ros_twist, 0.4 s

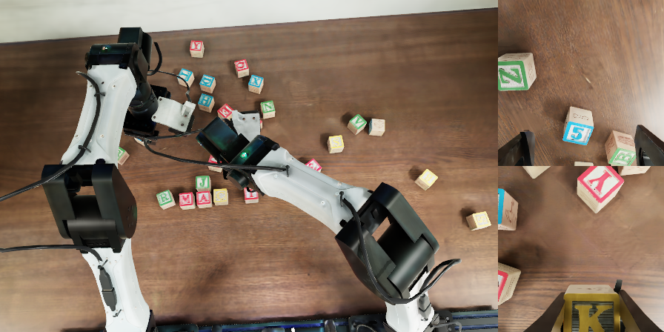R 371 25 69, 46 -4 -89, 2 -100 5, 30. L 436 228 101, 0 0 -100, -97 25 0, 65. Camera 47 15 902, 34 2 -94, -5 -100 -4

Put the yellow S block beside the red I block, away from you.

right_twist: {linear: {x: -0.006, y: 0.005, z: -0.019}, angular: {x: -0.01, y: 0.00, z: 0.00}}
right_gripper: {position: 0.000}
left_twist: {linear: {x: 0.000, y: 0.000, z: 0.000}, angular: {x: 0.00, y: 0.00, z: 0.00}}
left_gripper: {position: 0.065}
